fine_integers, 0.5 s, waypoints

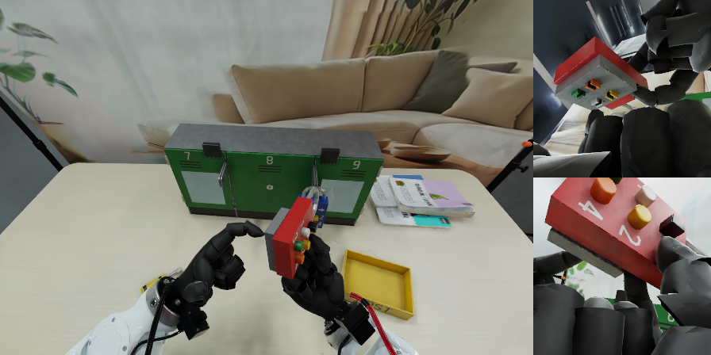R 367 -65 276, 54 0 84, -37 -90 24, 22, tips -4 -136 189, -3 -165 188, -20 -127 109, -5 -129 101, 11 -124 92. L 306 18 276, -36 -71 61, 83 -54 -14, 93, tips -62 75 188, -55 183 194, -34 122 110, -15 126 104, -3 128 97. Camera 161 -12 613, 71 1 -70, 0 -100 -1
36728,-6512,27570,7591,1755,25877,2162,-408,-13634,18945,-302,-16482,18785,-1976,-12691,10922,-489,-12893,10099,1104,-12432,9225,30641,1800,27600,9000,6714,-20245,9286,-6214,7542,18810,-5453,18286,19426,-3353,12230,10986,-1476,12601,10449,-283,12813,9707

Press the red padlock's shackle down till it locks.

36939,-6788,27539,7229,2880,25694,0,-438,-13682,18941,-301,-16479,18784,-1976,-12691,10922,-489,-12893,10099,1104,-12432,9225,32096,2264,27589,10422,7633,-19636,9461,-6176,7577,18827,-5410,18252,19426,-3355,12231,10984,-1478,12602,10446,-283,12813,9707
